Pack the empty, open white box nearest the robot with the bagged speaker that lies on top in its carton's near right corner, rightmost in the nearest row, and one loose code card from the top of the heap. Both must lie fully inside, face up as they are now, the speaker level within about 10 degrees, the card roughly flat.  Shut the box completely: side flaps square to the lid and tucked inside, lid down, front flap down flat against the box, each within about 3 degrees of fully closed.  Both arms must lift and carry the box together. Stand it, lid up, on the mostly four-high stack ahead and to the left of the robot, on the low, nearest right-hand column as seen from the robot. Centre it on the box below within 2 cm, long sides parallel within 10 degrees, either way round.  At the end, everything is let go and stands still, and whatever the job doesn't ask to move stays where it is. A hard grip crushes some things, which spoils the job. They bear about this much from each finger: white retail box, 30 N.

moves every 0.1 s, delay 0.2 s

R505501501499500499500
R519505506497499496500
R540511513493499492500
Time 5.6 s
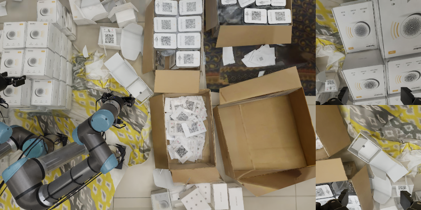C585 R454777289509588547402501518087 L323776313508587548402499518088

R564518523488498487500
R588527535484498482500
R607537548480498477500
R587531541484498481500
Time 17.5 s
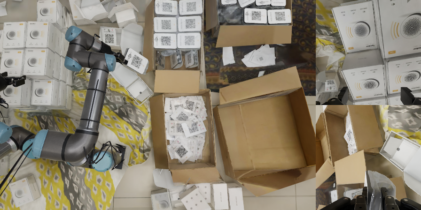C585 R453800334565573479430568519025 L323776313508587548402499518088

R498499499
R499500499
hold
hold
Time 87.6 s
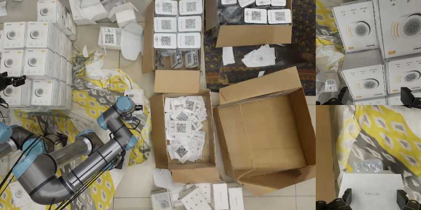C585 R459844274500600502400500498078 L323776313508587548402499518088

R500518490504500500500
R500519491504500500500
R500520491505500500500
R500522491505500500500
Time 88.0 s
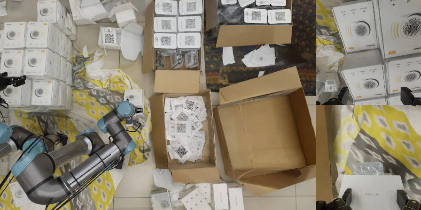C585 R459847272500600505400500498078 L323776313508587548402499518088

R500519493504500500500
R500519493504500500500
R500520494504500500500
R500521494505501500500
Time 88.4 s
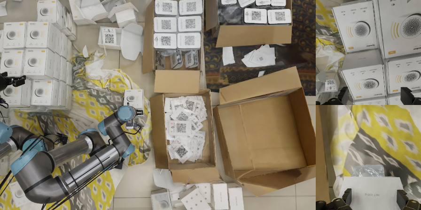C585 R459852270500600508400500498078 L323776313508587548402499518088

R500520495504501500500
R500521496504501500500
R500521497504500500500
R500523497505500500500
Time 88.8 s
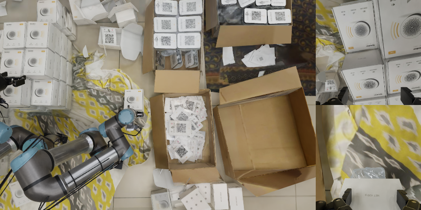C585 R459858268499599512400500499078 L323776313508587548402499518088

R499524498505500500500
R499519498504500500500
R499520499504500500500
R500520500504500500500
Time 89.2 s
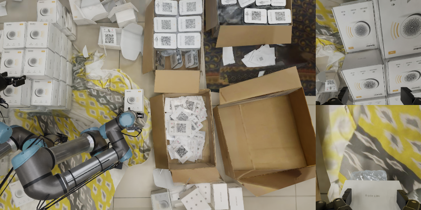C585 R459863268499599516400500499078 L323776313508587548402499518088

R500520501504500500500
R500520501504500500500
R500519501504500500500
R500517502503500500500
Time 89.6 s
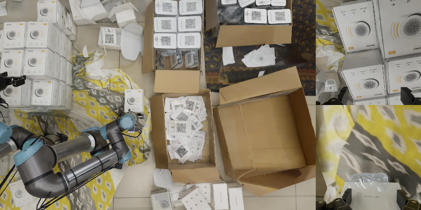C585 R459868268499598519400500499078 L323776313508587548402499518088

R500516503503500500500
R500514503
R500513504503500500500
R500512504
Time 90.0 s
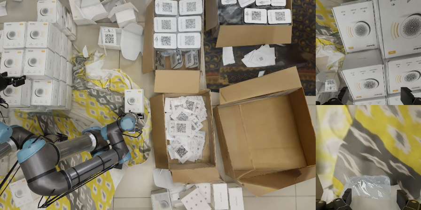C585 R459871269499598521400500498078 L323776313508587548402499518088

R500511503
R500510503
R500509503502500500500
R500508502
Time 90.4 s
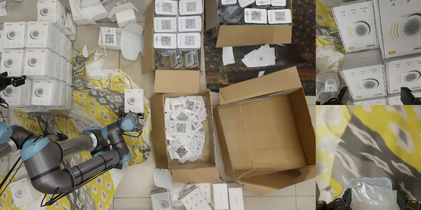C585 R459874269499597523400500498078 L323776313508587548402499518088

R500507502
R500506502
R500505502
R500505502501500500500
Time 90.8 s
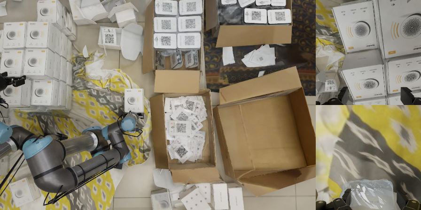C585 R459876270499597524400500498078 L323776313508587548402499518088

R499504502
R499504502
R499504501
R499504501501500500500
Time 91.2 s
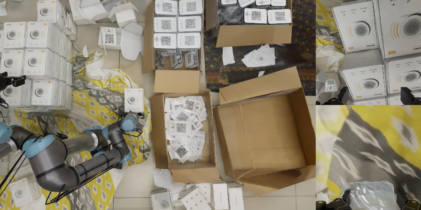C585 R459877270499597525400500498078 L323776313508587548402499518088

R499504501
R499503502
R500503502
R500503502
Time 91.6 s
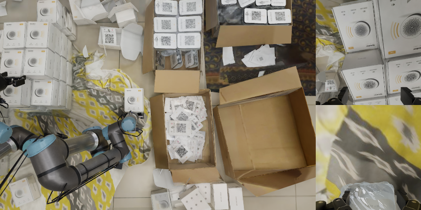C585 R459878271499597525400500498078 L323776313508587548402499518088

R500504502
R500504502
R499503502
R499502501
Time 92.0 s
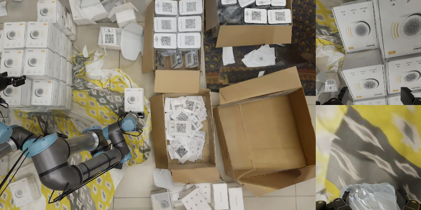C585 R459879271499597526400500498078 L323776313508587548402499518088

hold
hold
hold
R500495497
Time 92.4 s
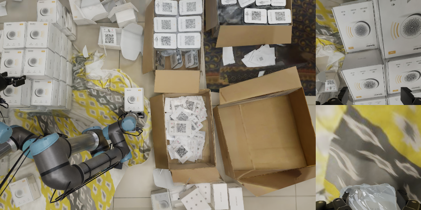C585 R459879271499597526400500498078 L323776313508587548402499518088

R500491493
R500489492
R501485493500501500495
R501482495500501500495
R501478497500500500495
R501476499
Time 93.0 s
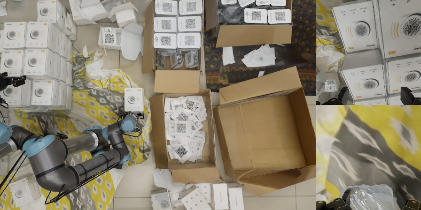C585 R459876270499597526400499499077 L323776313508587548402499518088

R501475499
R501475500
R501479500
R501479500500501500500
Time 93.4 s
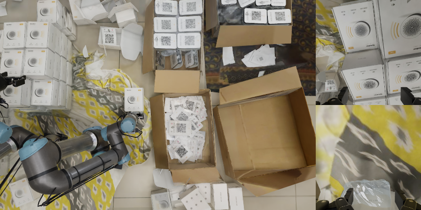C585 R459871269499597525400499498073 L323776313508587548402499518088

R502479500
R502477501500502500500
R502477501
R504480503499507501500
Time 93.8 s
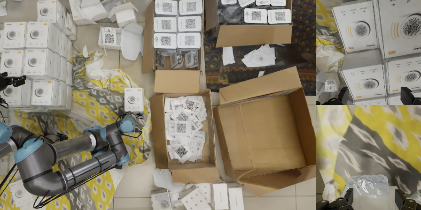C585 R459866269499597525400499499073 L323776313508587548402499518088

R506483506498512503500
R509487509497519505500
R512491512497525506500
R514494514496528508500
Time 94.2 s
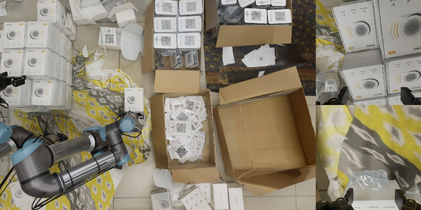C585 R460862270499597525400498506073 L323776313508587548402499518088

R515496515496531508500
R516497516495532509500
R516498516495533509500
R516498516495533509500
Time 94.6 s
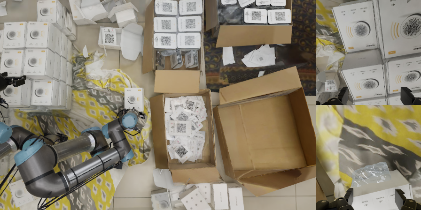C585 R463861274498598522405492529073 L323776313508587548402499518088

R516498516495533509500
R516498516495533509500
R516499517495533509500
R516499517495533509500
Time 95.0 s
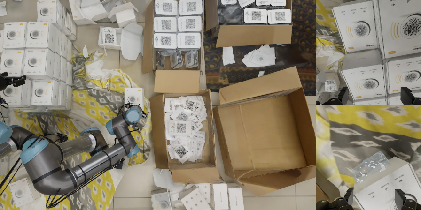C585 R466860278496598518417487555073 L323776313508587548402499518088

R516499517495533509500
R516499516495533509500
R516498516495533509500
R516498516495532509500
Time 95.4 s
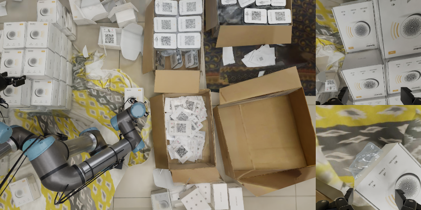C585 R470860282493599515439484578073 L323776313508587548402499518088

R515498516495531509500
R512498513496525507500
R511499512496523507500
R510499511496522506500
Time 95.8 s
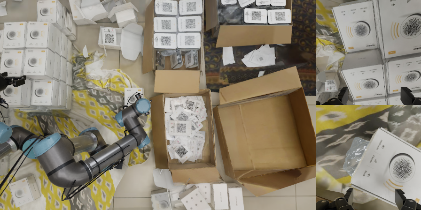C585 R474860286490599513460484590073 L323776313508587548402499518088

R510499510497521506500
R510498510497520505500
R509498510497518505500
R509498509497517505500
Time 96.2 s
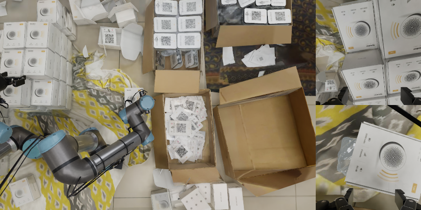C585 R476860288487598512478485596073 L323776313508587548402499518088

R508498509498515504500
R506498506498511503500
R507495508499509502500
R508491509499507502500
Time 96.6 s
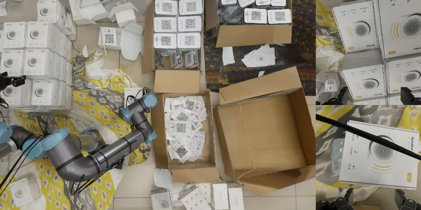C585 R478860290485598512491487599073 L323776313508587548402499518088

R510487511499506502500
R509487510499504501500
R507490508
R504494505
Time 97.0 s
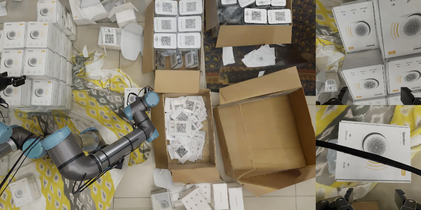C585 R480858293484598512497488599073 L323776313508587548402499518088

R503496503
R502498501
hold
hold
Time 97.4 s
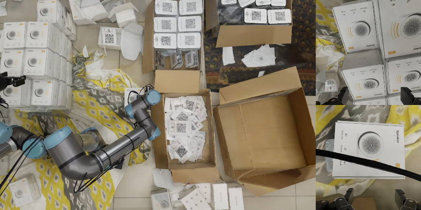C585 R480856294484598512498488599073 L323776313508587548402499518088

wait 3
L507503503499502500500
L527512510497508500500
L557526519493517499500
L593545526489528498500
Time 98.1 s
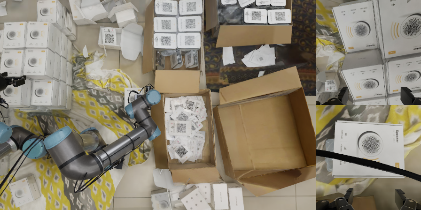C585 R481856294484598511498488599073 L324776313508588548402499519088

L628565528485539497500
L609556521487533498500
L630572514485540497500
L597555507489529497500
